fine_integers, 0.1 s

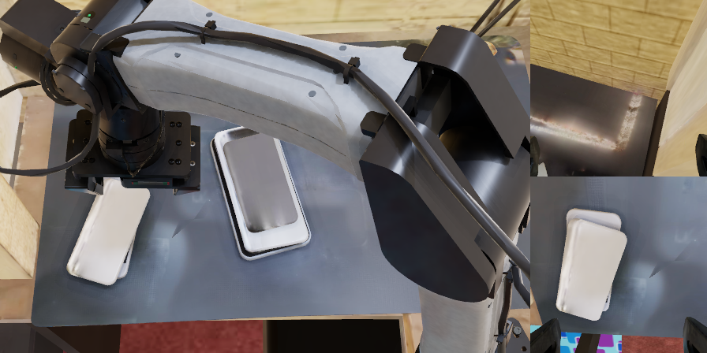R 283 7 107, 1 8 -100, -32 -94 -8, 74. L 271 274 313, 83 -1 -56, 0 -100 2, 98. Camera -5 4 721, 37 -18 -91, -36 -93 4
28313,656,10651,-30175,4968,36,7434,27083,27430,31299,27549,232,14717,9815

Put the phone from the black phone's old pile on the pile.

28346,3401,11629,-29485,6736,158,7380,27084,27429,31307,27540,223,14736,9820
